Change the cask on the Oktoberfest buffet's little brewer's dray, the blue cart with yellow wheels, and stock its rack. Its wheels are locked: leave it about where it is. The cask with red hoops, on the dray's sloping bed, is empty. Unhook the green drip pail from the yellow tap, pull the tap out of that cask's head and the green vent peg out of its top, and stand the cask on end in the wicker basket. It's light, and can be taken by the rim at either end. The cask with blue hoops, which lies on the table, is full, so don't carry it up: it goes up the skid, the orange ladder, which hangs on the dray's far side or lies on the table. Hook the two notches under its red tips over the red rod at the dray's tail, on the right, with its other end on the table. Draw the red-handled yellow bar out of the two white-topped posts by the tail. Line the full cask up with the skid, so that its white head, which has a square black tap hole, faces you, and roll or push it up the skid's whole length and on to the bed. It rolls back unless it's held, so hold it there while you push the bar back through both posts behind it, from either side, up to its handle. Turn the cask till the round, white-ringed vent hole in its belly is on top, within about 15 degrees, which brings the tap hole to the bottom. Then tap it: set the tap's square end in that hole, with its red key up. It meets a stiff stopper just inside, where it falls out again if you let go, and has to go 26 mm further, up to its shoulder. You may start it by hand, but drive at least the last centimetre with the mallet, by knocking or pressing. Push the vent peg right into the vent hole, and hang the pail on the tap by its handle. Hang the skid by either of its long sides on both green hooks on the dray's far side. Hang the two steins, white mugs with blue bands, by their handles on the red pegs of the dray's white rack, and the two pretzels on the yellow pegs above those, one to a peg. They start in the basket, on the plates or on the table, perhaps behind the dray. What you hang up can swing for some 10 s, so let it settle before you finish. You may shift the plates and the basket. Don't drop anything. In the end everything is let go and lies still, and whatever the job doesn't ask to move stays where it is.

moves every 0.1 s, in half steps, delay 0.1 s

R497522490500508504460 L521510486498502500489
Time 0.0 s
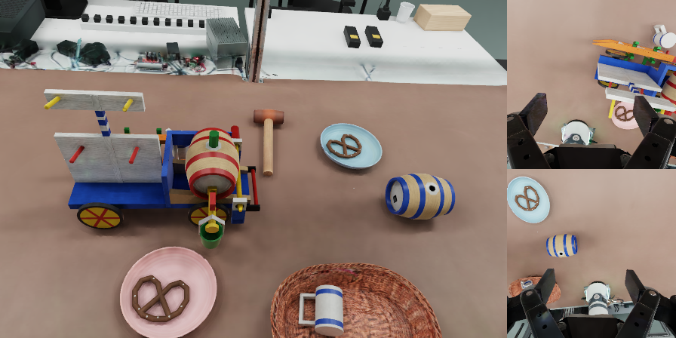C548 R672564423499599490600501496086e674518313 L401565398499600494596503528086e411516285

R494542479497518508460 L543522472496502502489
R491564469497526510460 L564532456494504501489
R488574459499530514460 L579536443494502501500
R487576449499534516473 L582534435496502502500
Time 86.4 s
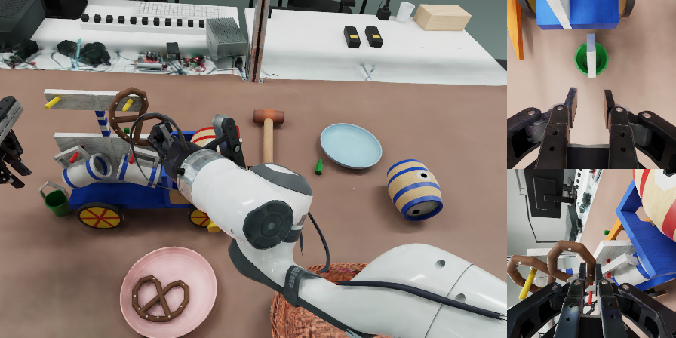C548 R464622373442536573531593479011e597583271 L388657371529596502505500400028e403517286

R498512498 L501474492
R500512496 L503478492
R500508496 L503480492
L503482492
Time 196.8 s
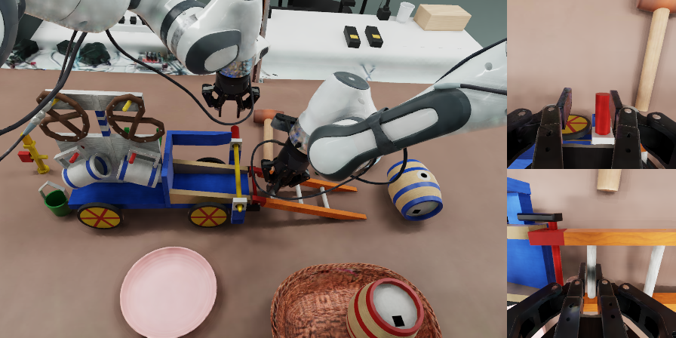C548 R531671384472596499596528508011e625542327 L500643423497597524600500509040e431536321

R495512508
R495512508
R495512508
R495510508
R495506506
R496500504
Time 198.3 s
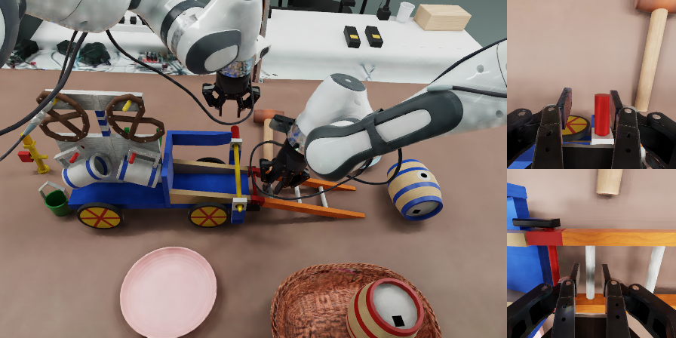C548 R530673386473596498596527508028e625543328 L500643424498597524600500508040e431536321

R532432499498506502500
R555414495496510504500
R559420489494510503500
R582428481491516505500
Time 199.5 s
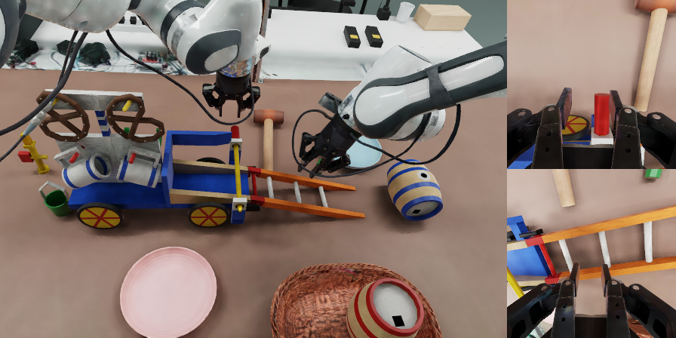C548 R555655389462592495591536481028e644527322 L500643423498597524600500508040e431536321

R597454472489524507500
R607454471485526509500
R591460474489520507500
R594460476487522507500 L505506490
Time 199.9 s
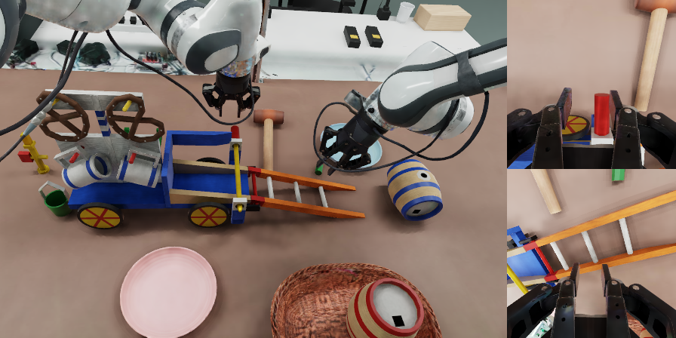C548 R566651390458591494587538468028e651523318 L500643423498597524600500508040e431536321

R598460477487524509500 L510510479
R608462478485528511500 L513514469
R590468478489522507500 L510514473
R592466478487522507500 L509514469
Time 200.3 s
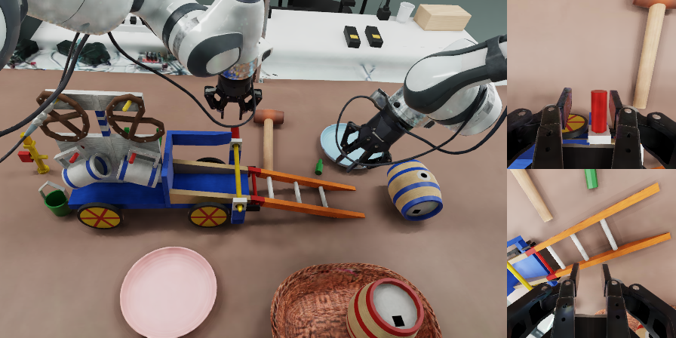C548 R577649391454588493581539456028e657520315 L503645421499597523600500506040e432536321

R594466478485524509500 L509514469
R604466481483528511500 L509516465
R584470479487522509500 L505512470
R586472480487522509500 L500514476
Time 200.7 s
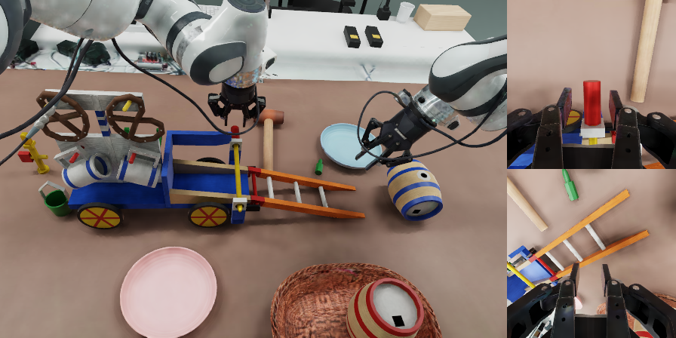C548 R588647392450586493575538446028e662519312 L505648418499597522600499505040e433536321

R588472480485524509500 L498516482
R598472481483528511500 L495518484504496502500
R580474479487524509500 L495514488504496502500
R582474479485524509500 L495516491504496502500
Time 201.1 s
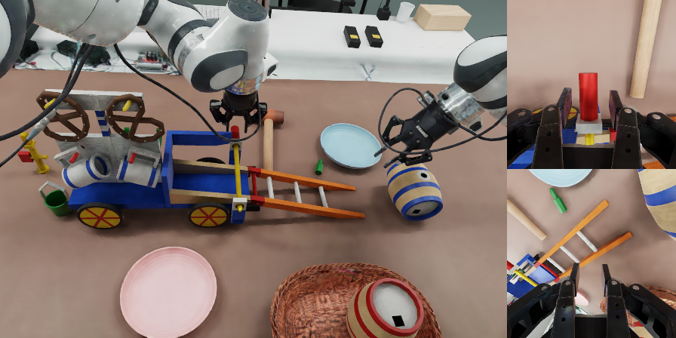C548 R600645393447584492567537436028e666517310 L506650415500598522600499505040e433536320

R582476477485526511500 L494518497506496503500
R592476480481530510500 L494522499506496503500
R574478478485524509500 L496520500506496503500
R576480479483526509500 L496520502504496502500
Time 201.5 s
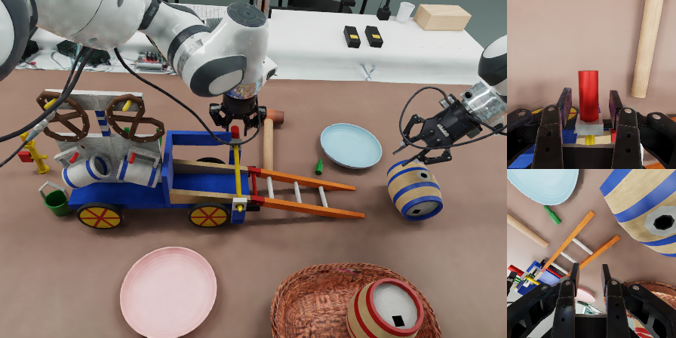C548 R613644395442581493558534426028e670517308 L506653415500598522600499505040e434536321

R578482479483528511500 L496520504504496502500
R590484480479530510500 L495520506506496503500
R572484478483524509500 L495516506506496503500
R574486478483526509500 L498512504506496503500
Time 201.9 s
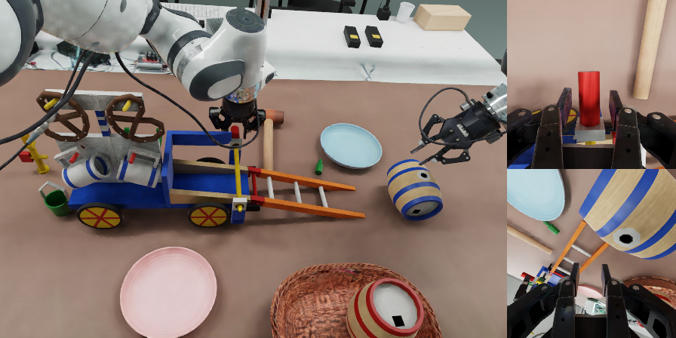C548 R624644396439579493549531419028e673517308 L505655415500598522600499506040e434537322

R576490479481526508500 L498506502506496505500
R586492480479528508500 L498502502506496505500
R568492478481522506500 L498500504506496503500
R572502478479524506500 L496500504504496502500
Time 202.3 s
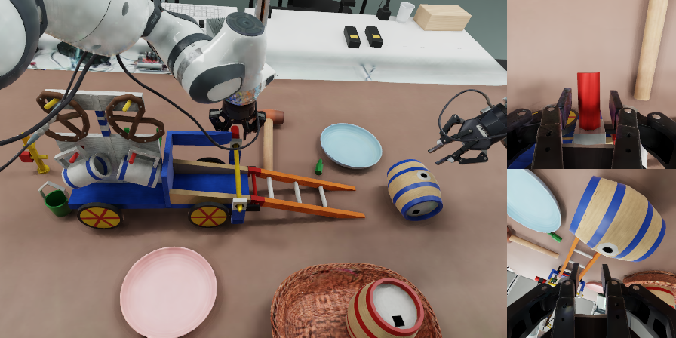C548 R635644397434575495538528412028e675517308 L506656415500598522600499505040e434537322

R574514478477524506500 L496500504504496502500
R584524481473526506500 L496500504504496502500
R566524480478520502500 L496500504504496502500
R560542483476522504500 L496500504504496502500
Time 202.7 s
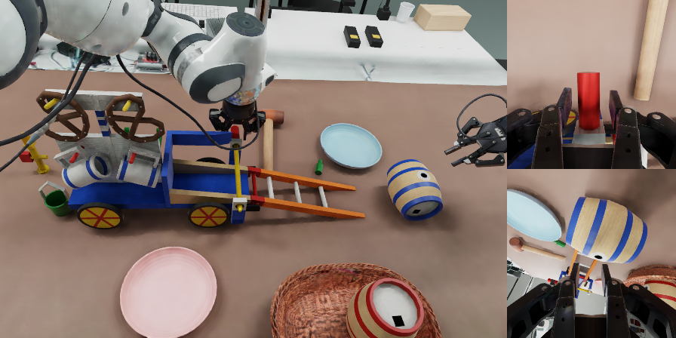C548 R647646397431572497526521406028e677517311 L505656416499597522600499506040e434537322

R554556485474522504500 L496500504
R551564488471524505500
R537580491473526508500
R523590492475526508500
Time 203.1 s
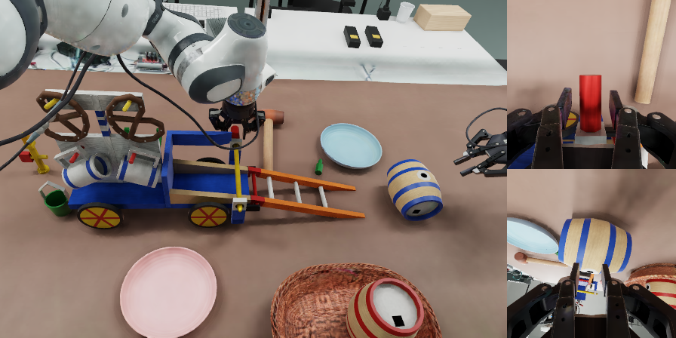C548 R654653395429570497517513402028e677519318 L505655416498597524600500507040e434537322

R511600489475522508500
R505576488482516504500
R497570492486510503500
R488558495492508503500
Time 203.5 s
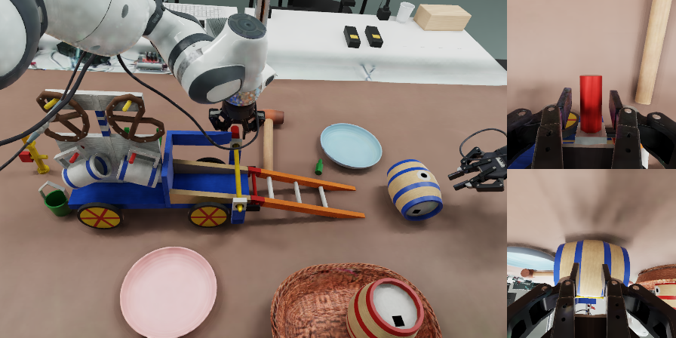C548 R655667394427568496509504400028e675524330 L505656416498597524600500507040e434538322

R482552494494506503500
R483546492496506502500
R489538493496504502500
R493532493
